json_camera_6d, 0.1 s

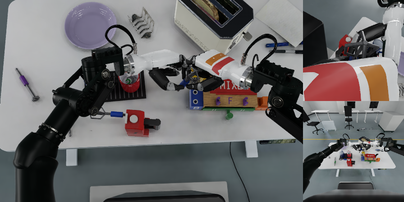R 90 -51 824, -76 41 51, -48 -88 0, 16, tips -50 111 194, -57 151 212, -55 106 159, -75 108 152, -96 111 146. L 92 -45 837, 78 63 -1, 60 -73 32, 14, tips 35 118 187, 39 166 195, 42 129 142, 58 138 132, 77 146 123. Camera 1075, 0 -26 -97
{"right": {"position": [0.090, -0.051, 0.824], "rotation": [-0.450, 0.245, -0.859, -0.476, -0.879, -0.001], "gripper": 0.016, "thumb": [-0.050, 0.111, 0.194], "index": [-0.057, 0.151, 0.212], "middle": [-0.055, 0.106, 0.159], "ring": [-0.075, 0.108, 0.152], "little": [-0.096, 0.111, 0.146]}, "left": {"position": [0.092, -0.045, 0.837], "rotation": [-0.195, 0.254, 0.947, 0.600, -0.733, 0.320], "gripper": 0.014, "thumb": [0.035, 0.118, 0.187], "index": [0.039, 0.166, 0.195], "middle": [0.042, 0.129, 0.142], "ring": [0.058, 0.138, 0.132], "little": [0.077, 0.146, 0.123]}}

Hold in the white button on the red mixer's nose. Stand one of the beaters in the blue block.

{"right": {"position": [0.090, -0.051, 0.824], "rotation": [-0.450, 0.245, -0.859, -0.478, -0.879, 0.000], "gripper": 0.002, "thumb": [-0.050, 0.110, 0.194], "index": [-0.057, 0.151, 0.212], "middle": [-0.055, 0.106, 0.159], "ring": [-0.075, 0.108, 0.152], "little": [-0.096, 0.111, 0.146]}, "left": {"position": [0.092, -0.045, 0.837], "rotation": [-0.196, 0.254, 0.947, 0.599, -0.734, 0.320], "gripper": 0.000, "thumb": [0.035, 0.117, 0.187], "index": [0.039, 0.166, 0.195], "middle": [0.042, 0.129, 0.142], "ring": [0.058, 0.138, 0.132], "little": [0.077, 0.146, 0.123]}}
